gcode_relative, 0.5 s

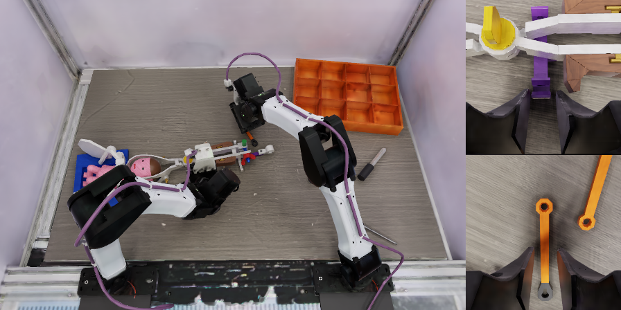R 474 -43 19, 45 22 -87, 46 -89 1, 27. L 297 90 20, 84 18 -51, 20 -98 -1, 28. Camera -162 -9 962, 49 1 -87, -1 -100 -2

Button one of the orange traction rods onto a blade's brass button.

T1 G91 G1 X0.0 Y0.0 Z0.0 A0.0 B0.0 C0.0 S0.0
T2 G91 G1 X0.0 Y-0.5 Z-0.1 A0.0 B0.2 C-0.2 S0.0
